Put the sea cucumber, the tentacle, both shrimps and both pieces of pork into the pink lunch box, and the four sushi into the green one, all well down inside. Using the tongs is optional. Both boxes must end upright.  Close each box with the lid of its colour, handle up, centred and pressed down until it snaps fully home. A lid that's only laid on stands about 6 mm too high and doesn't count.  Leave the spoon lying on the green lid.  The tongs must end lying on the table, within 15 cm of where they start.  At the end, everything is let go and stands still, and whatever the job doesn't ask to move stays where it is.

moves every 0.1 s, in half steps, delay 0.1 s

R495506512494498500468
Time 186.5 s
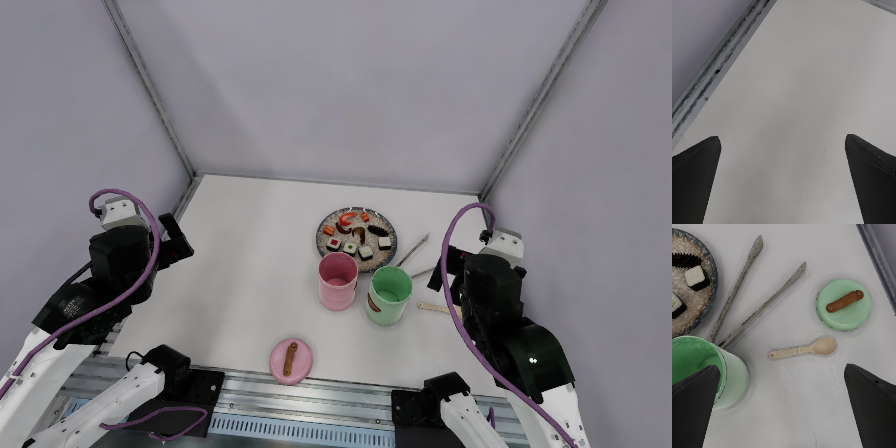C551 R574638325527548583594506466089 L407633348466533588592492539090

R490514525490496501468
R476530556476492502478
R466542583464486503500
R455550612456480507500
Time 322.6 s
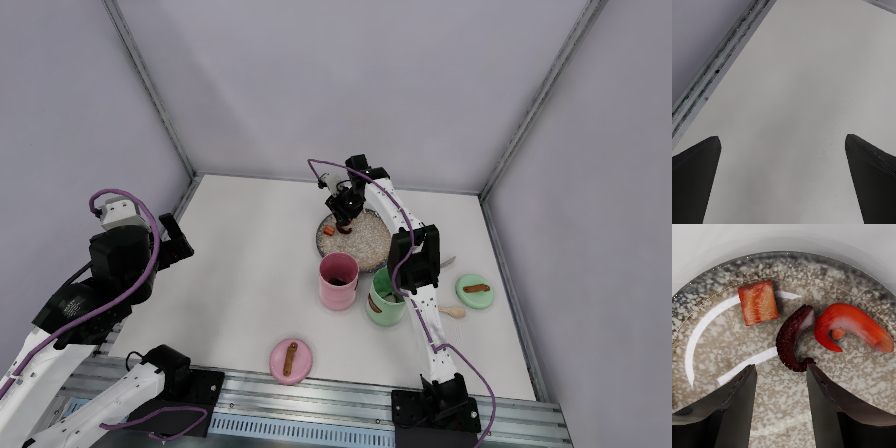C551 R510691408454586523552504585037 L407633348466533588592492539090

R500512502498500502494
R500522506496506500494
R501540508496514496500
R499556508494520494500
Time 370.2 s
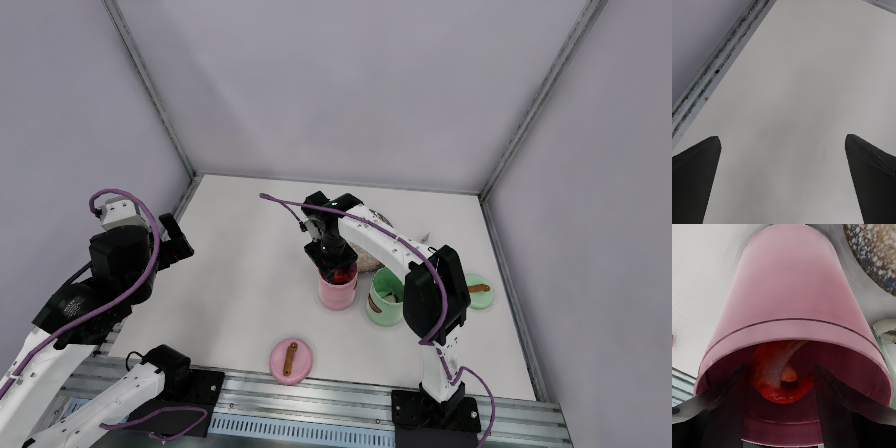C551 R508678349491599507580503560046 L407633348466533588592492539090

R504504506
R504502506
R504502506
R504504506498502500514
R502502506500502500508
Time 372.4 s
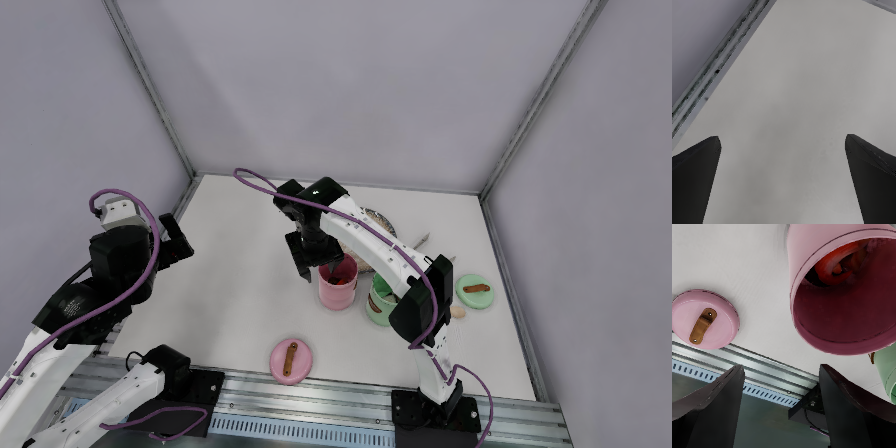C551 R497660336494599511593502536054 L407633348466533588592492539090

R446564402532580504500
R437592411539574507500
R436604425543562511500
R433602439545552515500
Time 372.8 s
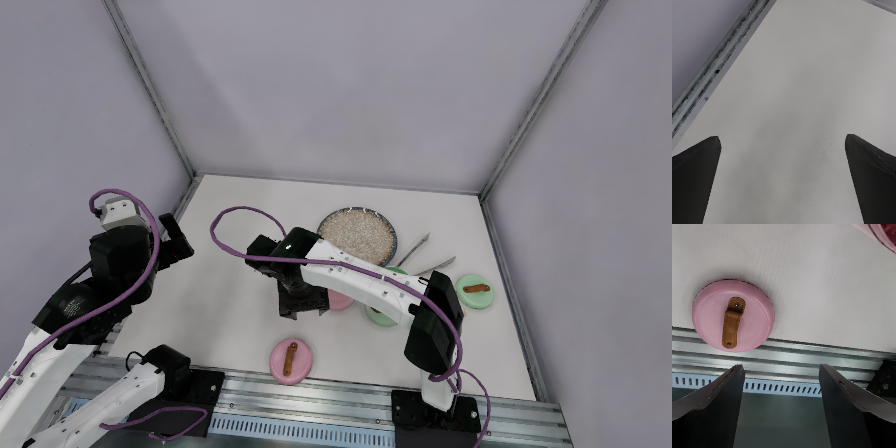C551 R491671314504598519599495508054 L407633348466533588592492539090

R441580460545542517500
R448564474541534517500
R463548491533526513500
R478542498527520508500
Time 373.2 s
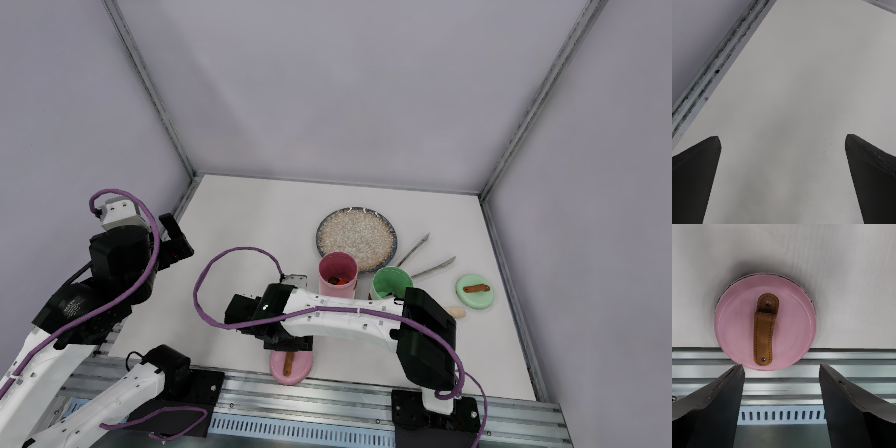C551 R483684303503594533600499493054 L407633348466533588592492539090

R490528507520516504500
R497516508516510501500
R503512508512508499500
R506512506512504497500
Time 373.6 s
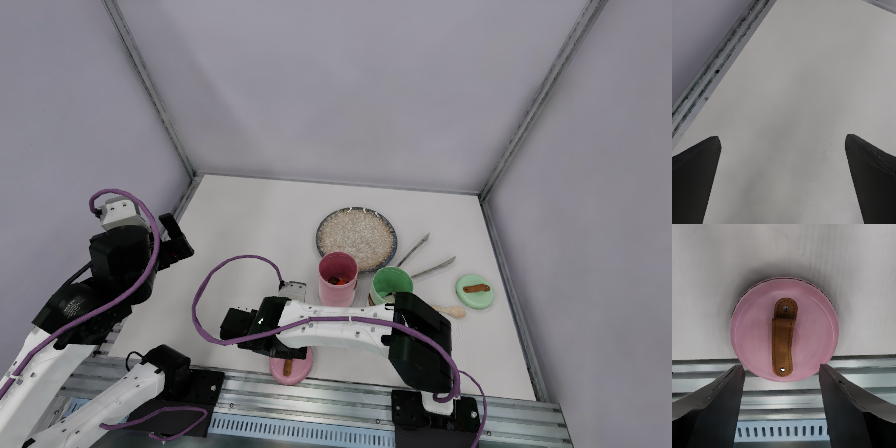C551 R480687303501592538599504487054 L407633348466533588592492539090

R508512505510504495500
R508512505510502495500
R508510503510502495500
R508510503510502495500
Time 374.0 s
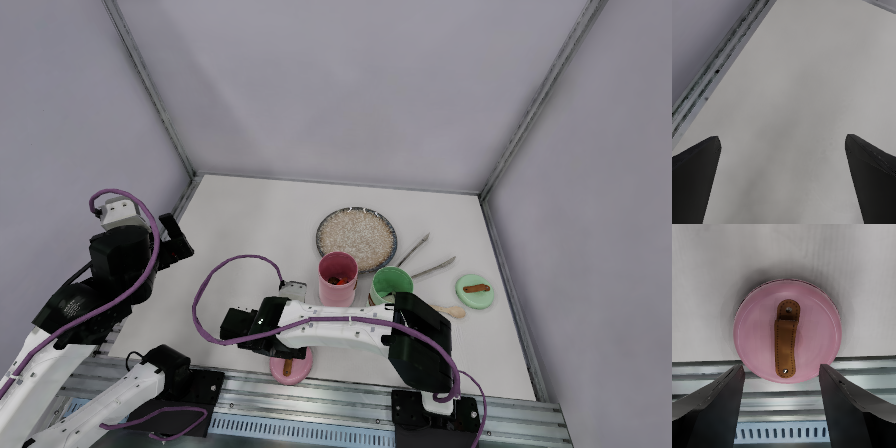C551 R480688303501592539599505486054 L407633348466533588592492539090

R510510503510502493500
R510510503510502493500
R510510503510502493500
R510510503510502493500
R510510503510502493500
R510510501508502495500
R508508501506502496500
R506504502
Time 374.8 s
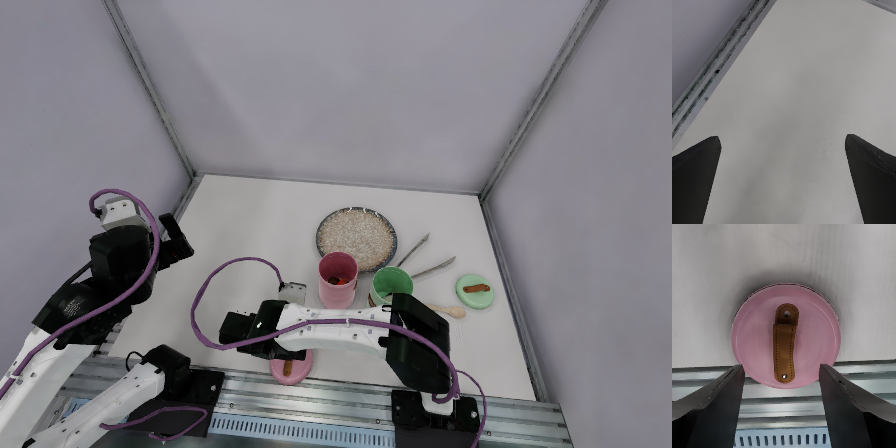C551 R480689303503591542599504486054 L407633348466533588592492539090

hold
hold
hold
hold
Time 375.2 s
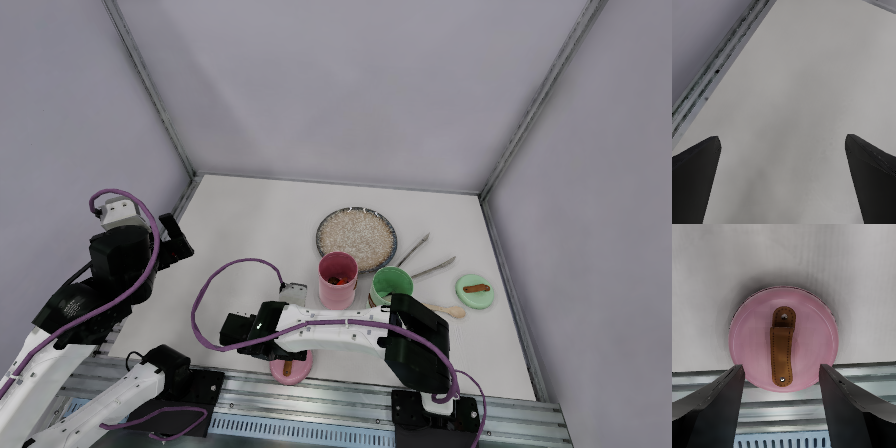C551 R480689304503590543599503485054 L407633348466533588592492539090

R500510500500500500487
R500520498500500500487
R500538498500500500491
R498548498
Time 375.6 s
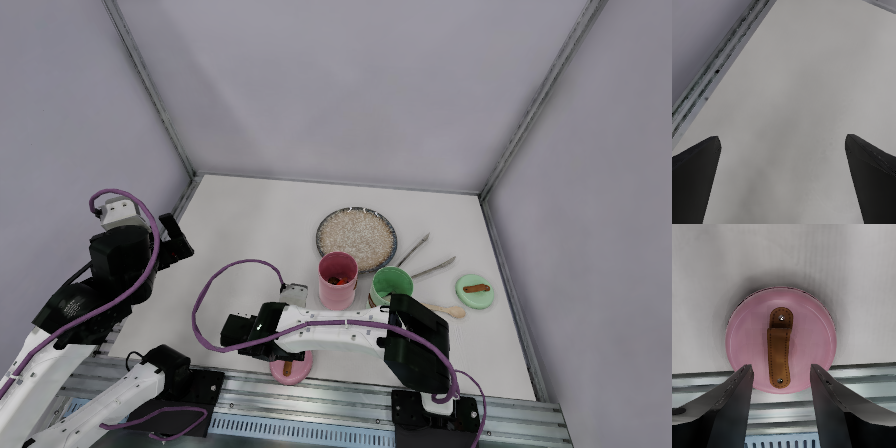C551 R481690303504590543599503485041 L407633348466533588592492539090

R494554498
R492552499
R490540501
R488530501
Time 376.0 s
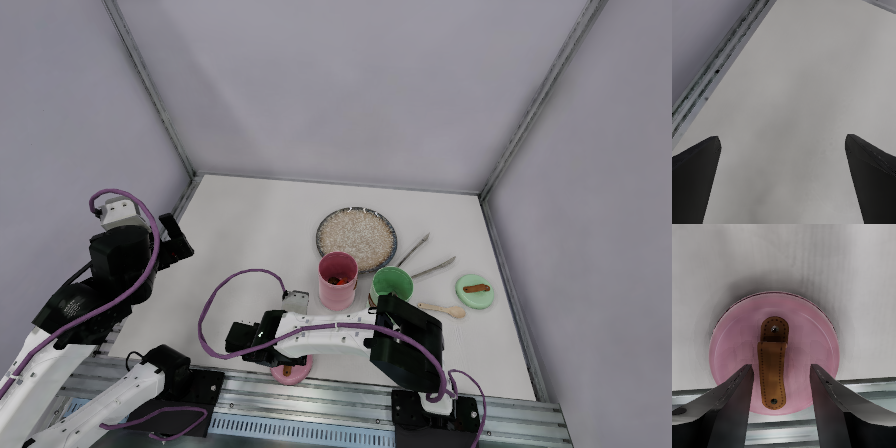C551 R482698303506590542599501485041 L407633348466533588592492539090

R488516503
R490508503
R494504502
R498502500
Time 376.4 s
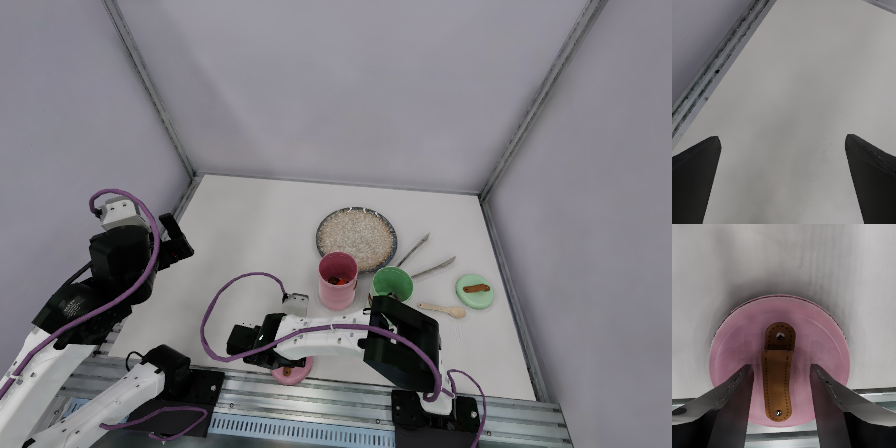C551 R481701303504590543599503485041 L407633348466533588592492539090

hold
hold
R500502500500500500460
R500502500500500500460
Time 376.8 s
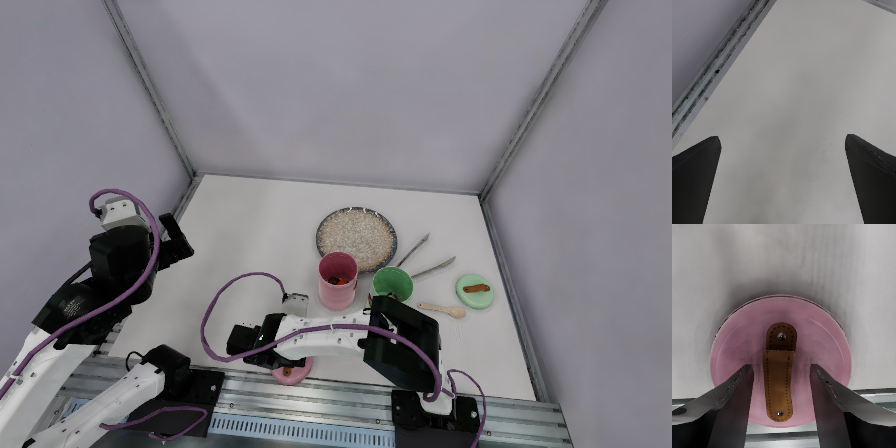C551 R481701303504590543599503485034 L407633348466533588592492539090

R500500500500498500472
R500502500500498500481
R502502500500498500481
R502502500500498500481
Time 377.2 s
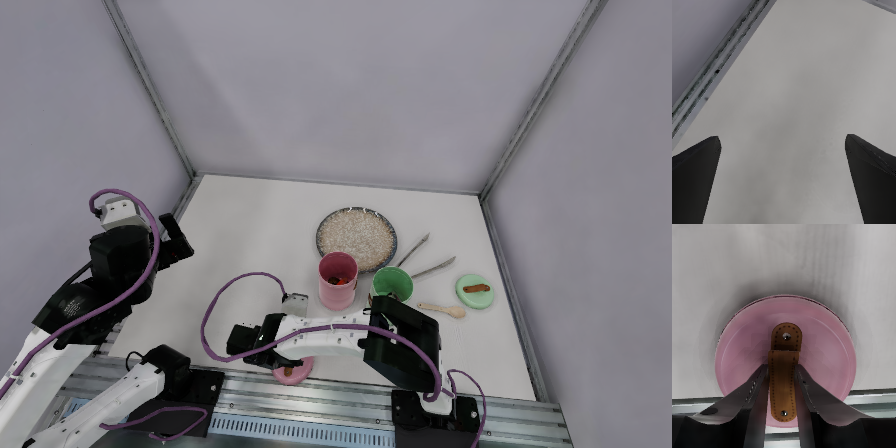C551 R480701303504590543599503485019 L407633348466533588592492539090

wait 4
R502486500
R500470500
R498432502
R492392505
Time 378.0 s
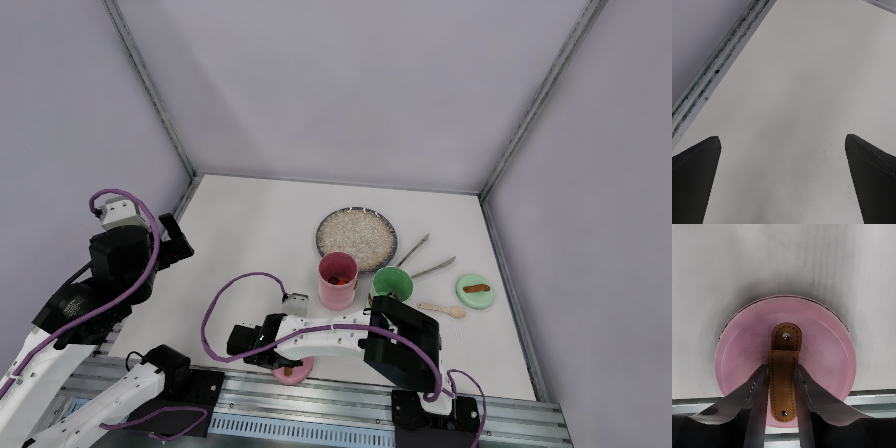C551 R481701303504590543599503485019 L407633348466533588592492539090

R503346518498484502490
R520316529498472502490
R556306546500454500490
R577306558502442498490
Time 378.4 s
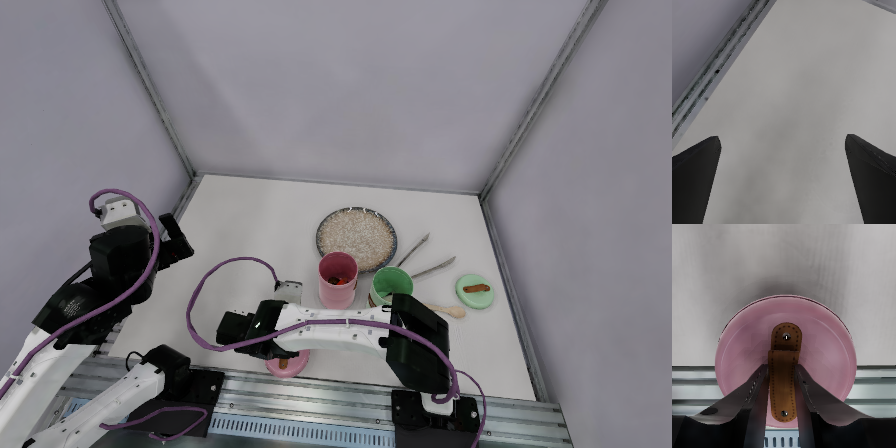C551 R479684305499590544600505492019 L407633348466533588592492539090

R592328569504434496490
R594348569506426496490
R590380577506424498490
R587404586508426501490
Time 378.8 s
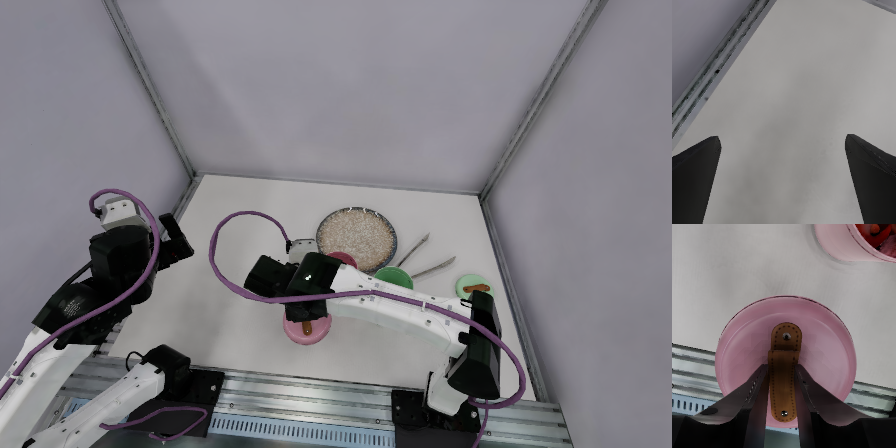C551 R493659318489588546599504516019 L407633348466533588592492539090

R579434592508430505490
R568456595511432509490
R546482581509438509490
R528494570507442510490
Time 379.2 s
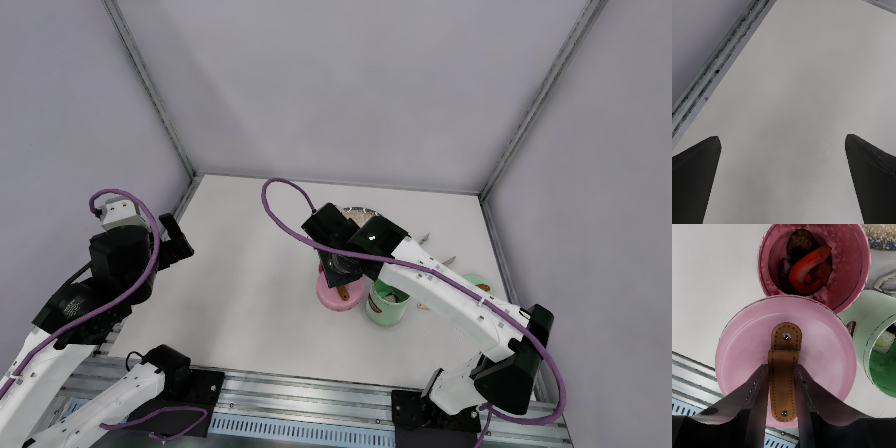C551 R510651334480588544592502538019 L407633348466533588592492539090

R506494550507452511490
R493490537507460513490
R482484523507470513490
R479482516505478514490
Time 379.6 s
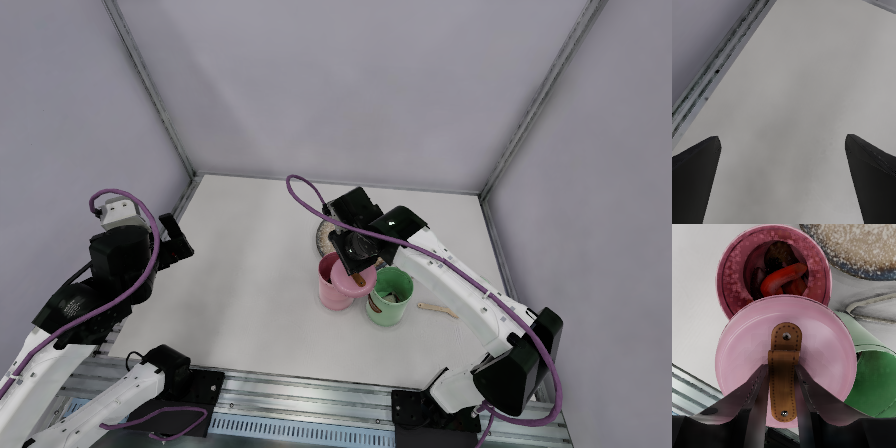C551 R516654342474588540585501553019 L407633348466533588592492539090

R479480512505484514490
R481480514505490514490
R483480513505492514490
R483480513505494514490
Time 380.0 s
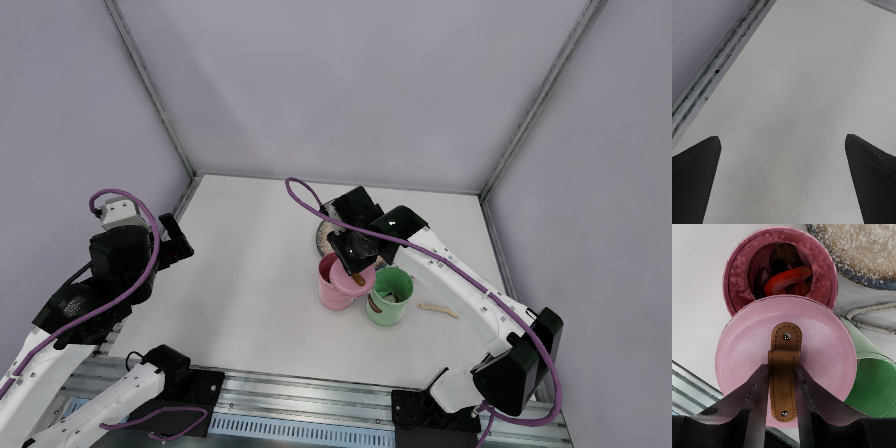C551 R515654342472588538582501558019 L407633348466533588592492539090

R483480513505494514490
R483482515505494514490
R483482515505494514490
R483480515505494514490
R483482513505494514490
R485482513505494514490
R485482513505494514490
R485482513505494512490
R485482511505494512490
R485482511505494512490
R483482511505494514490
R483482511505494514490
R483480511505494514490
R483480511505494514490
R483480511505494514490
R483480511505494514490
R483480511505494514490
R483480511505494514490
R487482511505496512490
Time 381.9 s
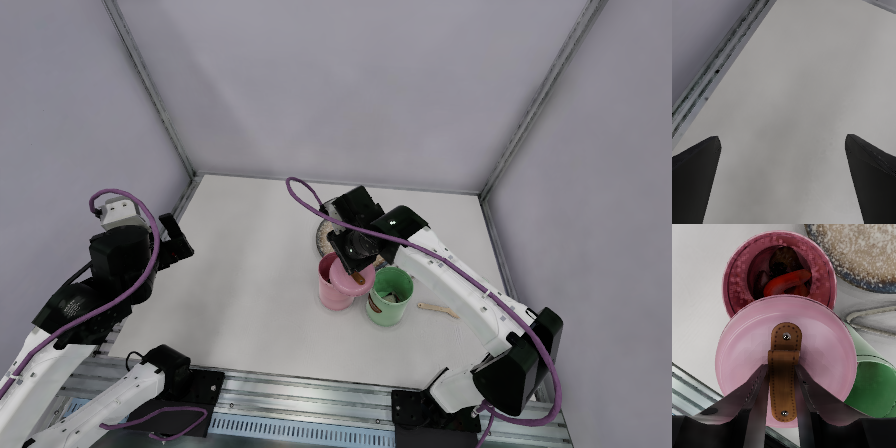C551 R514654343470587539581502558019 L407633348466533588592492539090

R491484509505496508490
R492486505502498506490
R496488502
R496486502
